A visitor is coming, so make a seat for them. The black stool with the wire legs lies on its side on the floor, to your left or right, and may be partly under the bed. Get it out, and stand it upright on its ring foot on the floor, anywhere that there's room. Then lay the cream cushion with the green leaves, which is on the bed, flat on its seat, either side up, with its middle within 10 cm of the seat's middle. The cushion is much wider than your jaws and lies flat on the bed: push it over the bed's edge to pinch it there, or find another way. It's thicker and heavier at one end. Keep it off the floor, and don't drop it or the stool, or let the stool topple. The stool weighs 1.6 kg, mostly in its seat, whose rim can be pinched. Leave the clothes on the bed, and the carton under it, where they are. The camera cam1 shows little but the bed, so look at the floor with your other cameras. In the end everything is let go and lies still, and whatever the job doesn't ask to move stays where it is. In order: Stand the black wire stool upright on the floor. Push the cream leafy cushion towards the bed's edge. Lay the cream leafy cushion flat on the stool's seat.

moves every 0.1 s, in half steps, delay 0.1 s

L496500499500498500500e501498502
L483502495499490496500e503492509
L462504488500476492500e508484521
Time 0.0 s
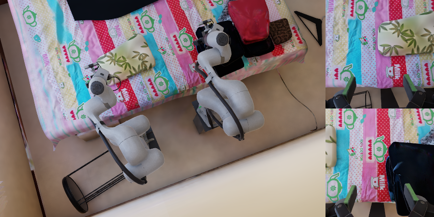C577 R565957469483588544593499537091e607911325 L406957404484589543592498538091e477910273

L435508480500460485500e512472537
L407512469500444479500e513458554
L381512459499430475500e510446570
L358514446500416473500e503436585
L340520428499404470500e495428599
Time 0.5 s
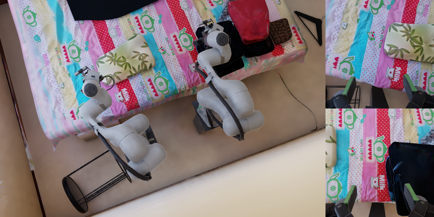C577 R565957469483588544593499537091e607911325 L391960396482591538574487566091e479905280

L326526407499394468500e486424609
L316534383500384466500e473424615
L312540357500376466500e457426619
L314546330500370466500e443428618
L324554304500364466500e428434614
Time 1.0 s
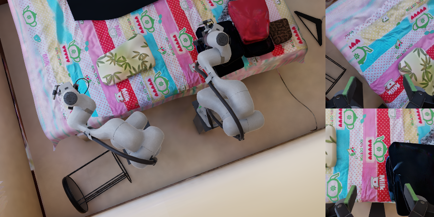C577 R565957469483588544593499537091e607911325 L362967373479594526508476597091e478895297

L336560278499360468500e413442605
L384542339498400479500e427458574
L399546325498400480500e419464567
L412550302496390480500e413470559
L422560255496374478500e401474556
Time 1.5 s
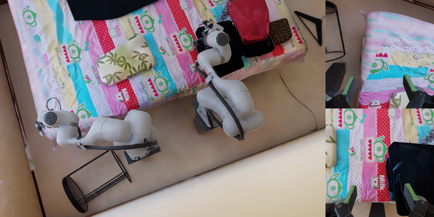C577 R565957469483588544593499537091e607911325 L341978338482598512438479575091e468887311

L442546307495406484500e419482540
L458550297494406486500e413486532
L474552289492400485500e409490524
L492558259490388484500e402494518
L513560245488388484500e399500509
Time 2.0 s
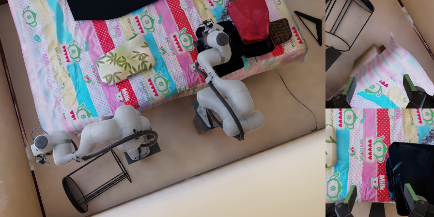C577 R565957469483588544593499537091e607911325 L337989297490599502403490520091e455885317

L529558256488394486500e401504501
L539552282488404486500e410506493
L542544314487416488500e420510488
L539536347486432490500e431510487
L531526380488446492500e445510487
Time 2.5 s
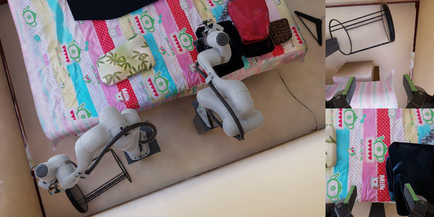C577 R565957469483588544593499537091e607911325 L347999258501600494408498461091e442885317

L517514417491464495500e459508492
L503504451492478498500e473506494
L492496470494490498500
L488492484494494500500
L490492486496496501500
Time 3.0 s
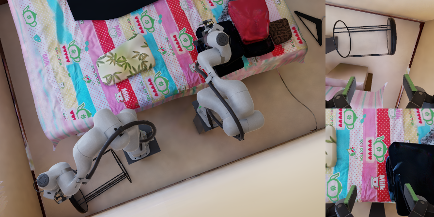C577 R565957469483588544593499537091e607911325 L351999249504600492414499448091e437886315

L491492489
L491492489
L493494489
L494496492
L497500497
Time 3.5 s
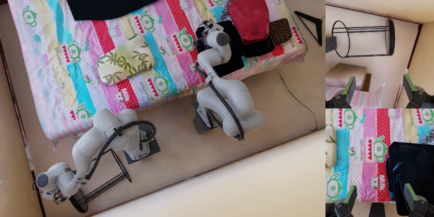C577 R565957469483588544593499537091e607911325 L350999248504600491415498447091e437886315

hold
hold
hold
hold
hold
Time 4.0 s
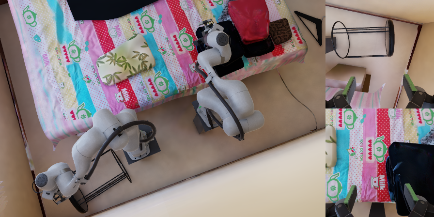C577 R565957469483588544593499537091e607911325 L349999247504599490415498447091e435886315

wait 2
L498502499e496500499
L492514500502500499500e482504499
L480530496504500499500e457510495
L464554493509498499500e427520492
L449578491513498498500e397532489
L438600485515500498500e368548487
L428622476515500498500e347566487
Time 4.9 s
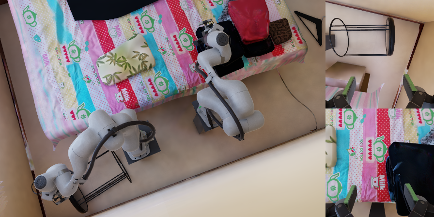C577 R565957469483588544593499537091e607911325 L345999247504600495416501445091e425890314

L424640468515500500500e335586487
L422658460513500500500e328606489
L427672452508500500500e327626491
L430682449e332644495
L437690447501504502500e346660499
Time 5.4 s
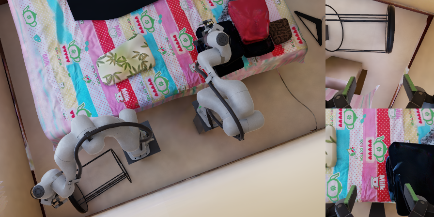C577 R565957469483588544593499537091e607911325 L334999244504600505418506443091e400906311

L447696448497506503500e359672503
L458696447494506505500e379678505
L470690449493508504500e397680508
L479680452490510505500e417676510
L487664454490512505500e436666512
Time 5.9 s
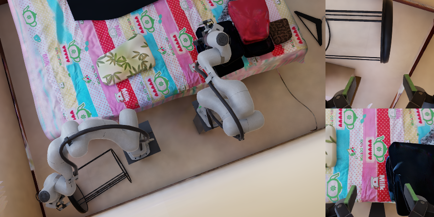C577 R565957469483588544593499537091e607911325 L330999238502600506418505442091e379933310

L494644458488512505500e454650513
L497618463488510505500e467628513
L493588469490510505500e479602514
L489554474491510503500e488570513
L484520476493508504500e492542512
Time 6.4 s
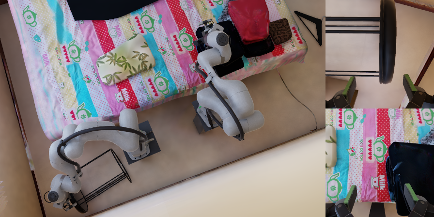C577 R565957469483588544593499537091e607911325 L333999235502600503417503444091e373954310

L479498479494506505500
L480486483494506505500
L481484488496506505500
L484486491496506505500
L488488492497504503500
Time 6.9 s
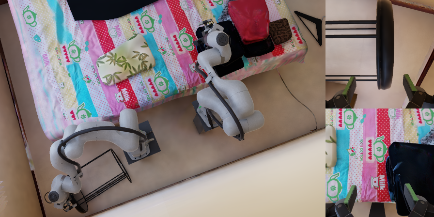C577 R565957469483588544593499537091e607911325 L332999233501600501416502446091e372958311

L491490495
L495494496
hold
hold
hold
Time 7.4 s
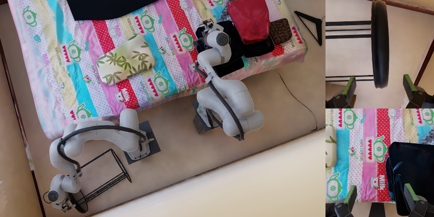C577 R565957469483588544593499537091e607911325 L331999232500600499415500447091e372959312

hold
hold
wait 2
L498530499
L498556499
L497576497
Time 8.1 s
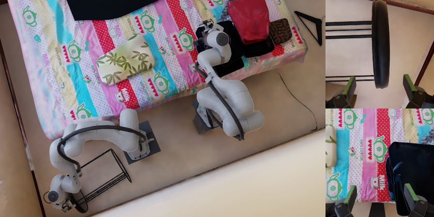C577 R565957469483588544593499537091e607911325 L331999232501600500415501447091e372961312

L497568497
L494564494501500502500
L490554493
L485546493
L487540494
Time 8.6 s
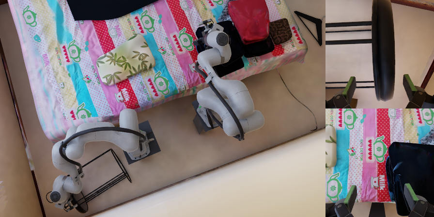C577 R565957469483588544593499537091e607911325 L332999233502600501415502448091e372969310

L487534494
L489530495499496504500
L489528495499496504500
L489526495499496504500
L489526495499496504500e508512473
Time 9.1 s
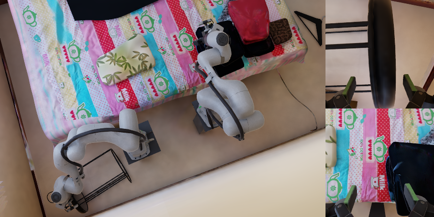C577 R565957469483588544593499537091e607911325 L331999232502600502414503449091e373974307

L489522496497494503500e508506473
L491516495497494503500
L494508494497496503500
L494502494
L493500496
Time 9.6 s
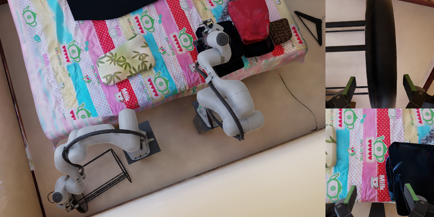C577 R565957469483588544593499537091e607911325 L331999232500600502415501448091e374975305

L494500498
L494498498
L496496501
L498494499
L499494502
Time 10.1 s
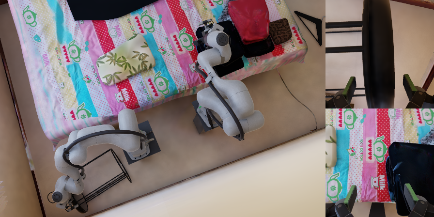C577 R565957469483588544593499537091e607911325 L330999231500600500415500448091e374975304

L501494502
L503496503
L505498504
L505500504
L507500504501500498460
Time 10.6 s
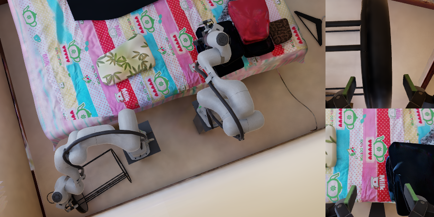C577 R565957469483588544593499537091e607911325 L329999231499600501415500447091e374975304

L506500502501500498460
L506498502501500498460
L504498501501500498460
L501498502500500500460
L501498502500500500460
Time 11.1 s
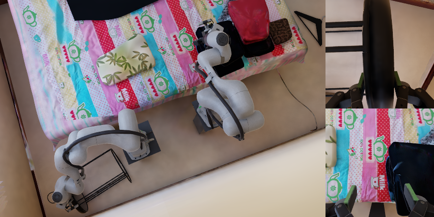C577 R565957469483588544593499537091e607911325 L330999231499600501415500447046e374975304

L503500503501500498460
L503502503501500498460
L503502503501500498460
L503502503501500498460
L503502503
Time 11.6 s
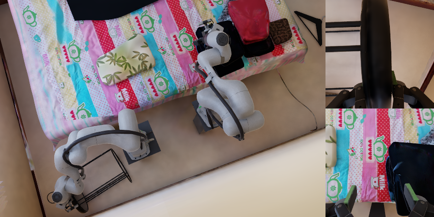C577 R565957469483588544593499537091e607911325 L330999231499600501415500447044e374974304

L503502503
L503502503
L503502503
L503502503
L503502503
L503502503
L504502501
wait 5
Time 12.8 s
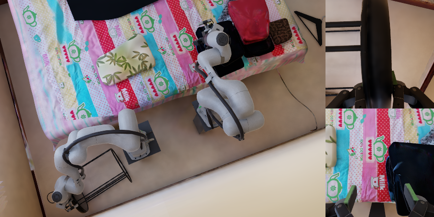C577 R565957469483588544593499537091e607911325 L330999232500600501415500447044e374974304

L498480506499506502490
L492458512498510506490
L486428519497516510490
L478400525498522514490
L461366524495524524490
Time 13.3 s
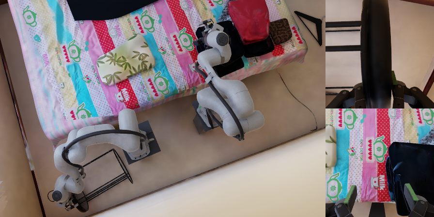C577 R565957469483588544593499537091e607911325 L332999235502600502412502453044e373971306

L445336521493526531490
L445352508491518531490
L445340515489522534490
L448332520488524538490
L457358512490518533490
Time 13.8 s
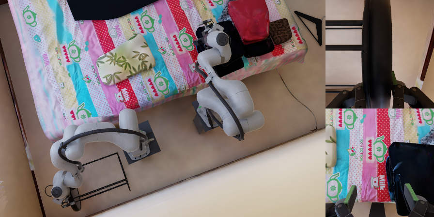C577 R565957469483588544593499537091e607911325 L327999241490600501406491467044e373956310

L454348515489520534490
L451336516488524538490
L455358503488518534490
L451346504488518538490
L448338505489520543490
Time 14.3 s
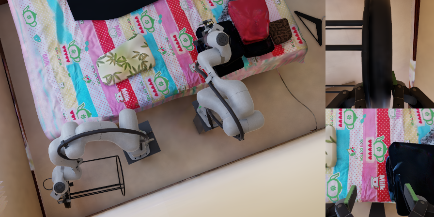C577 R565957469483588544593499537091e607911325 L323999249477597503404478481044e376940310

L454358492488514538490
L454348494490516541490
L454342494489518543490
L460360488489512536490
L459356492490514541490
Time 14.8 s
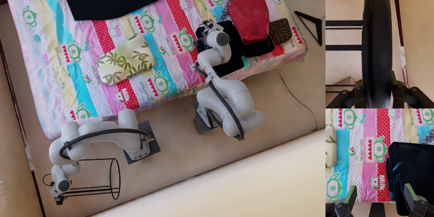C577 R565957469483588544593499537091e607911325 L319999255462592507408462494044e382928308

L456350495492516546490
L456348499495518551490
L459362490493512542490
L460360488493512544490
L460364486494510546490
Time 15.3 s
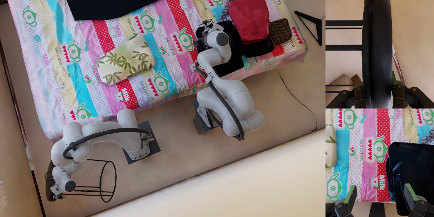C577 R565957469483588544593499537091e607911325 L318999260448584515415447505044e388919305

L461364490495512551490
L462366488494510553490
L462368488496510553490
L458370487496508553490
L457374485497506551490
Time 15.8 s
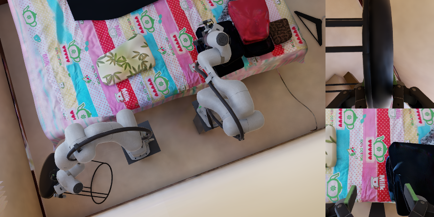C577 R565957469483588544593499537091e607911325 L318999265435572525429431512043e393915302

L456382478496502547490
L455386476497498545490
L456394468495496536490
L455400463493492531490
L456402459492490527490
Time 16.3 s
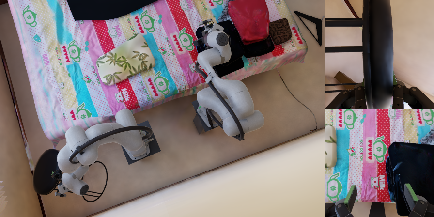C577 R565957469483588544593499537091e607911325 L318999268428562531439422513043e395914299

L454404459492490525490
L454404459493490523490
L454404459493490523490
L457408462494492521490
L466420469495494517490
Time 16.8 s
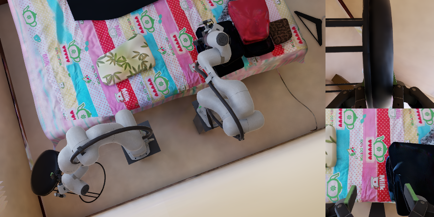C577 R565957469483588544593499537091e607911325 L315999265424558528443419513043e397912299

L476442482496496511490
L487470496498500506490
L496494507
L500512513
L503518509
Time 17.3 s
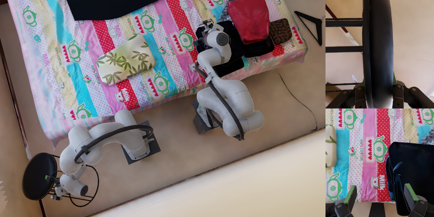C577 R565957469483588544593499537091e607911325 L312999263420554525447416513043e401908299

L501516502
L497510497
L494506492
L492504491
L492504491
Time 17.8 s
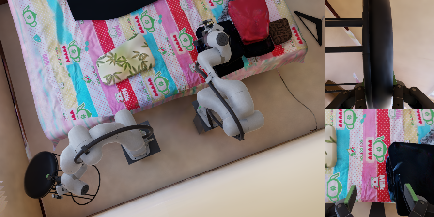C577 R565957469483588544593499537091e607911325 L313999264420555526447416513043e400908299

L494504492
L495504494
L499504498
hold
hold
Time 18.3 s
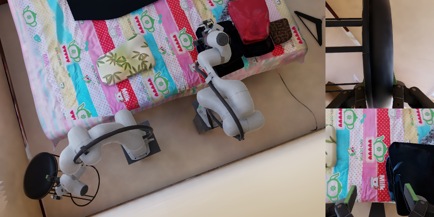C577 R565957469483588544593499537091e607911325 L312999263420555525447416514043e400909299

hold
hold
hold
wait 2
L501508504503500505490
L501518509503502511490
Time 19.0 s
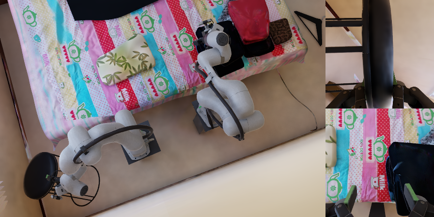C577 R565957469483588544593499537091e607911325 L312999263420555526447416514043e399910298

L501528511504502516490
L503538511502502520490
L503542505502500521490
L502542501502500521490
L497540495502498521490
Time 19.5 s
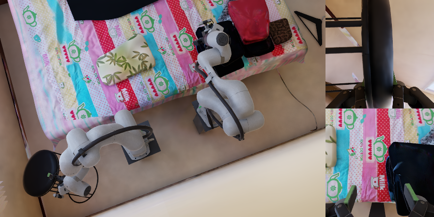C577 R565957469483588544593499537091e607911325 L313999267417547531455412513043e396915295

L494536494502498521490
L492534493503498524490
L491534495503496524490
L493536496503496524490
L495536496503496524490
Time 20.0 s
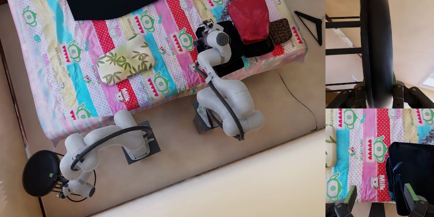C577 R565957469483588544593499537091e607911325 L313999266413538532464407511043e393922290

L494538498504496522490
L494540500504496520490
L491538501504496516490
L491536501502496513490
L494534505501494511490
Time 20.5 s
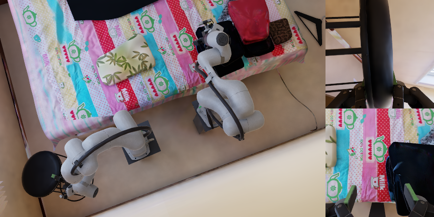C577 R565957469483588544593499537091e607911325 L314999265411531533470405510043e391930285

L497534503501494511490
L512532502503494511490
L528536498504494514490
L543542496504494514490
L553546497504494516490
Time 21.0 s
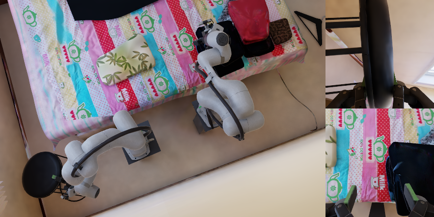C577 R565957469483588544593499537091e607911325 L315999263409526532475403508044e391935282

L563550500504494516490
L570552505504494516490
L577556509502494513490
L580558512502494513490
L583560517502494513490
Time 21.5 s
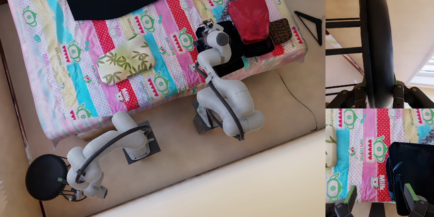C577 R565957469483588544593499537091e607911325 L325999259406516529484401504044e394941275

L584562519500492513490
L583562521500492513490
L582562525501492511490
L578562526499494510490
L573560527500494508490
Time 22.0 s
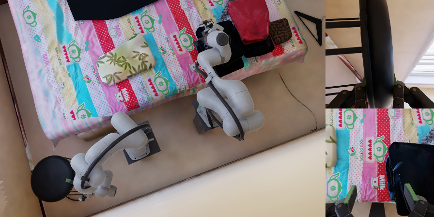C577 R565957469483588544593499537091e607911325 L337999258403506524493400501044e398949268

L567558527498496506490
L561556525499496504490
L549550525
L544548526498498501490
L542548526
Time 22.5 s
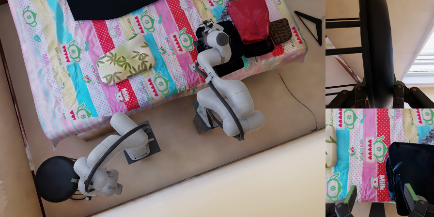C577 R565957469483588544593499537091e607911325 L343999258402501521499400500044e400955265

L544548528498498499490
L540546527
L540546527
L542546527498500499490
L544546528
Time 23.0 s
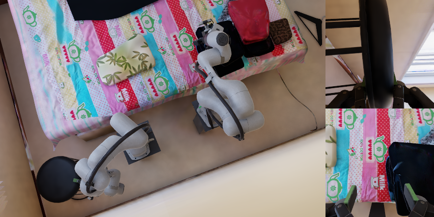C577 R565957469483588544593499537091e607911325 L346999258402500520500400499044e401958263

L544546528498498499490
L539544529
L533542529
L529540530
L527538529
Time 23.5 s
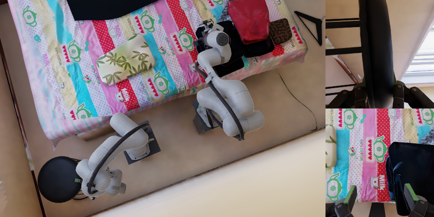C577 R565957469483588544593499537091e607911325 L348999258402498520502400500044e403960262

L523536528
L516534524
L507528519
L497522518502502494490
L491518516502502494490
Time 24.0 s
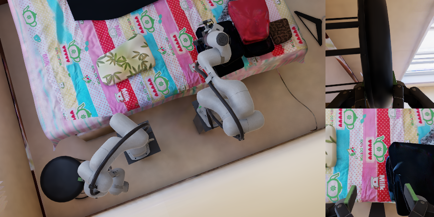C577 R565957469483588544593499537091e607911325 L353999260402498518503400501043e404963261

L488514511502504494490
L491510508502502494490
L495508503
L498508499
L498508499
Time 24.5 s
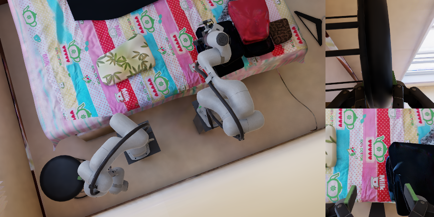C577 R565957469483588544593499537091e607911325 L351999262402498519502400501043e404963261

L498508499
L498508499
L499506498
L499506498
L499506496
L499506496
L501506496
L501506496
L501506496
L503506497
L503506497
L503506497
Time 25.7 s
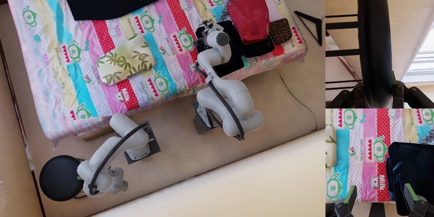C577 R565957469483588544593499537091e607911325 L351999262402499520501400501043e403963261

L503506497
L503504497501500498540
L503504497501500498540
L503504497501500498540
L504494495501498504540
L507488492500498506530
